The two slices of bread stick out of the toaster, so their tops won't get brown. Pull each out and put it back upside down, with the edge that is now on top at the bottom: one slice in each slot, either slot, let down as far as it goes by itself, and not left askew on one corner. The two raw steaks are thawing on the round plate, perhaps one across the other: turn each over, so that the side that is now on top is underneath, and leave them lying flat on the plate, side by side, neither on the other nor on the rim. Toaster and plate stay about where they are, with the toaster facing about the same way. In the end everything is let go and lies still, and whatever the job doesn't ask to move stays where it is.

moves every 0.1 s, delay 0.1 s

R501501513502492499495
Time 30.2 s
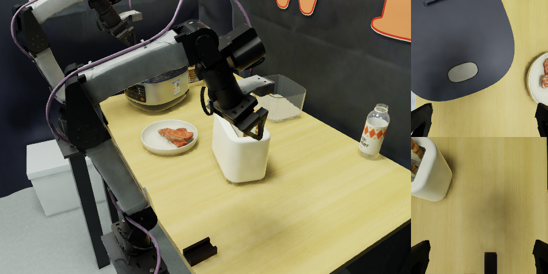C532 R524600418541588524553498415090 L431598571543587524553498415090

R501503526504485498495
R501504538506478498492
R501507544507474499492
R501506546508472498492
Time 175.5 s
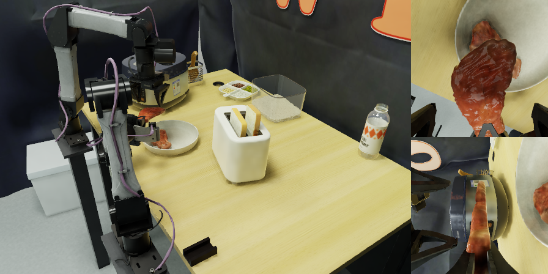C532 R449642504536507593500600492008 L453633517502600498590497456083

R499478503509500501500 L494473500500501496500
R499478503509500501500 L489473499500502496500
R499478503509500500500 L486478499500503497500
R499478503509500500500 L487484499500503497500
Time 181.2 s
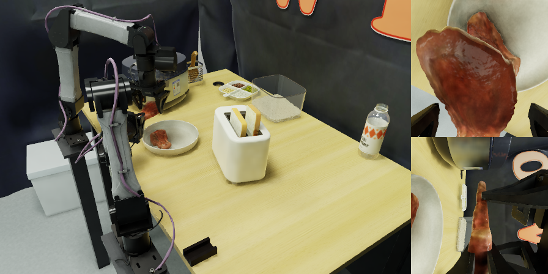C532 R447638506537503593499400503008 L453639513501600499592498460077

R499492501503500501500 L499509499
R500492501503500501500 L500509499
R500492501503500501500 L499509499
R500492501503500501500 L500507499
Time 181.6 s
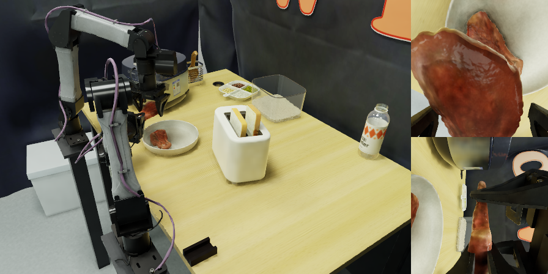C532 R447638506537503593499400503008 L453642513501600499592498460077

R499492501503500501500 L499504499
R499492501503500501500 L499502499
R499492501503500501500 L498501499
R499493501 L498501499
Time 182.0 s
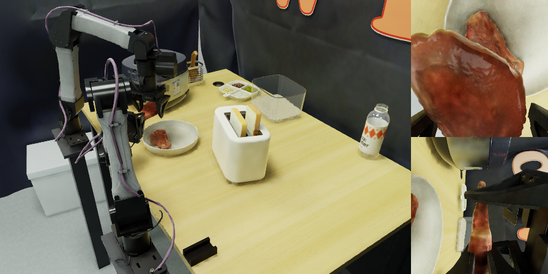C532 R447638506537503593499400503008 L453642513501600499592498461077

R500493501 L498501499
R500493501 L498501499
R499494501 L498501499
R499495501 L498501499
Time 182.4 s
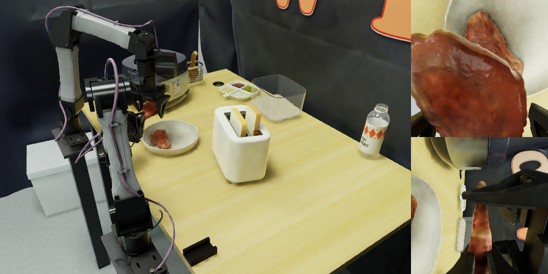C532 R447637506537502593500400502008 L453642513501600499592498461077

R499494501 L498501499
R500495501 L498501499
R500495501 L498500499
R500495501
R500495501
R500495501
R499495501
R500496501
R500496500
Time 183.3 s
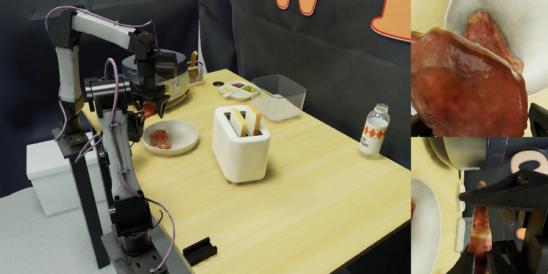C532 R447637506537501593500400502008 L453643513501600499592498462077

R500497500
R500497500
R500498500
R500498500
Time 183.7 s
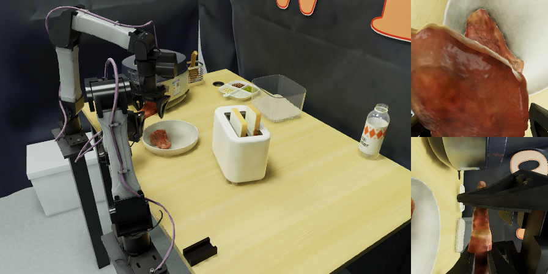C532 R447637506537501593500400501008 L453643512501600498593498462077

R500498500
R500498500
R500498500
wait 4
L500500500501500500495
L500500500501500500495
L501500501500500499491
L502500501500500499491
L502500501500500499491
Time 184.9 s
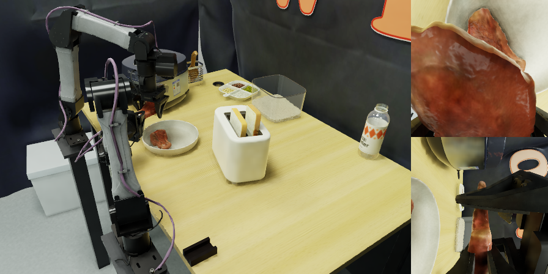C532 R448637506538501593500400501008 L453643512500600498593499462066

L502500500500500499491
L502500500500500499491
R498499500 L503500500500501498491
R498499501 L503500500500500498491
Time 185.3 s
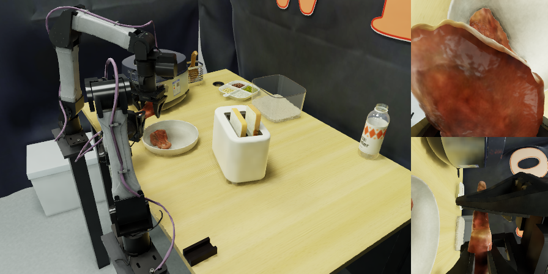C532 R448637506538501592500400501008 L452643512500600498593500462059

R498499501 L503500499500500498495
R498499501 L503500500500500498495
R498499501 L503500500500500498495
R498499501 L503500500500500498506
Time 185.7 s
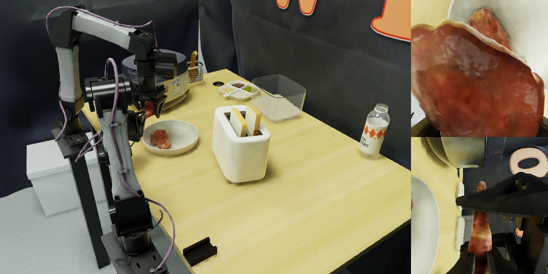C532 R448637506538501592500400501008 L452643512500600498593500462059

R498499501 L503500500
R498499501 L503500500
R498499501 L503500500
L502500500
L502500500
hold
R499499501500499500532
R499499501500499500532
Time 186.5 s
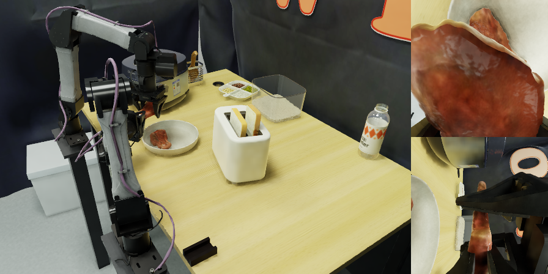C532 R448636506538501593500400501019 L452643513500600499593500462059

R499500500500499500521
R502507497
R504510496497502499500
R504510496497502499500
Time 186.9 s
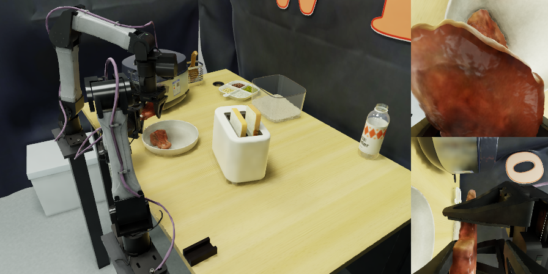C532 R446634507535499594501400498039 L453643512501600498593499462059

R501510487497502499500
R498511479497502499500
R496511468497503499500
R492510460497503499500
R492510455498504500500
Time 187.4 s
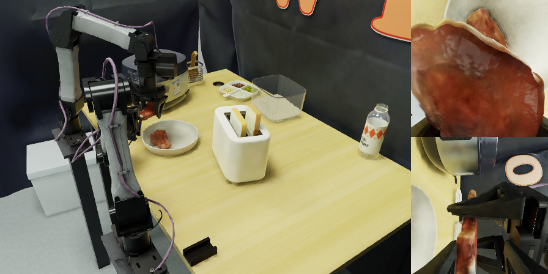C532 R443634501532499595501400499039 L453643512501600498593498462059

R495510452498506500500
R502512464497507499500
R503512463497507499500 L513504504500492500500
R502512460497508499500 L527509508500484499500
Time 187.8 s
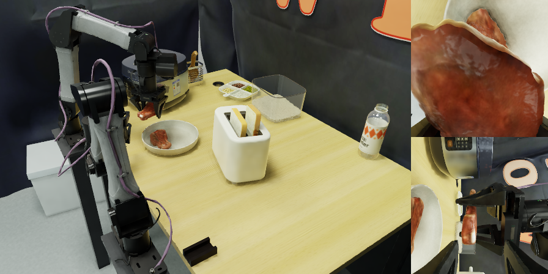C532 R438633490531498595501400497039 L453643512501600498593498463059

R503513465496507498500 L527509506500486499500
R507511477497507498500 L534514509500482500500
R514511488497508498500 L537516510500479499500
R515513490496507498500 L532512508500483499500
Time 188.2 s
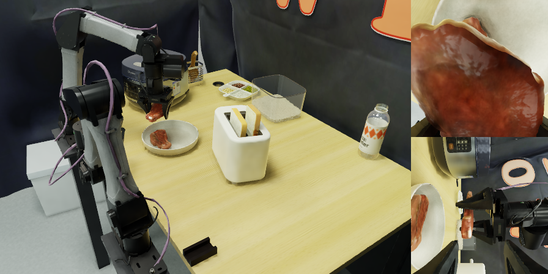C532 R435632484531497595502400496039 L462646514502600498598498479059

R513514491495506497500 L531514509500482500500
R513515492495506497500 L530513509500482500500
R512515492495506497500 L531513509500482500500
R512515492495505497500 L526516509500483500500
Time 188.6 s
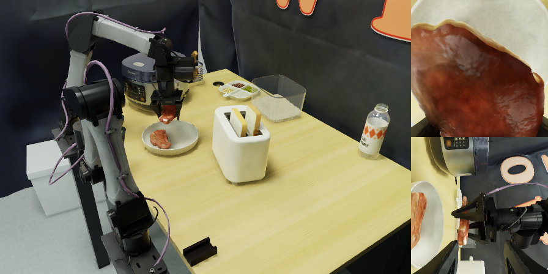C532 R435632484532497595503400496039 L471649516504600498600496496059

R511515492495505497500 L521515507501486501500
R512515492495505497500 L518513506501488500500
R511515492495505497500 L517512506501490500500
R512515492495505497500 L513511507501492501500
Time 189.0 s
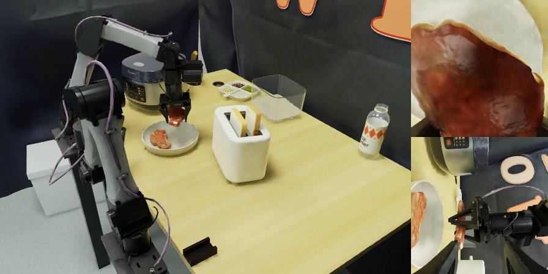C532 R435632484533497595503400496039 L476652516505600498600496507059

R511515492495505497500 L511511507501494501500
R511515492495505497500 L510513506501495501500
R511515492495505497500 L508514506501496501500
R512515493495505497500 L508515505501497501500
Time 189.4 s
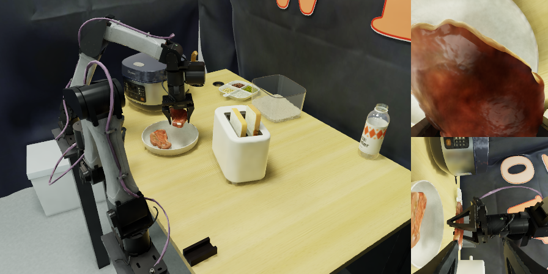C532 R435632484533497595503400496039 L478653517505600498599496512059

R512515493495505497500 L507514505501497501500
R510513494495504497500 L506512505
R507512495496504498500 L504510505
R507512495496504498500 L503510505
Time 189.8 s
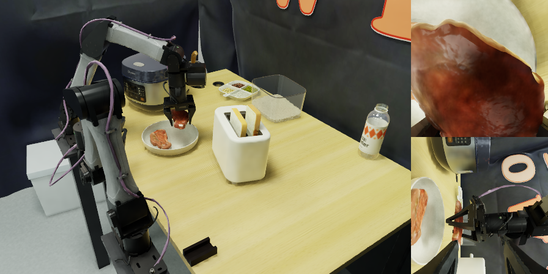C532 R436633483534498594502400497039 L479655517506600498599495513059

R507512495496504498500 L503510505
R507512495496503498500 L502510505
R507512495496503498500 L502510505
R507512496496503498500 L502510505
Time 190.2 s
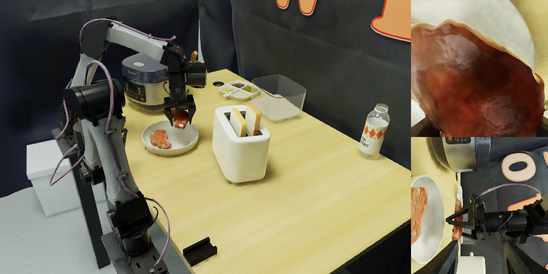C532 R436633483534498594502400497039 L479655517506600498599494514059

R507512496496503498500 L502510505
R507512495496503498500 L502510505
R506512495496503498500 L502510505
R506512495496503498500 L502508504
R507512496496503498500 L502503503
R507512496496503498500 L503499502
